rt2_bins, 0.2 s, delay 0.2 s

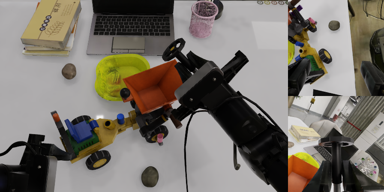R 370 -126 298, 89 45 -10, 42 -71 56, 13. L 184 117 183, 28 -56 -78, -91 11 -40, 75. Camera 6 -37 726, 56 -1 -83, -1 -100 0

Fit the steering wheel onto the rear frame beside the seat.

0 118 143 114 122 130 141 255 129 121 129 132 116 119 41
